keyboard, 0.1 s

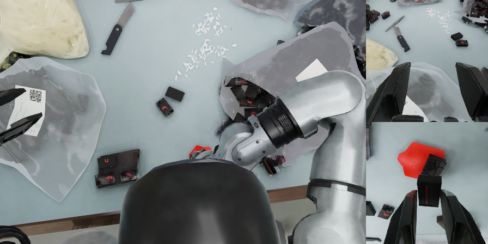R 29 643 25, -17 97 15, -39 7 -92, 22. L -266 538 118, 74 39 54, 60 -2 -80, 48. Camera 698, 0 99 16, 100 0 0

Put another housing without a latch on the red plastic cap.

R> d1 f2 q2 x13
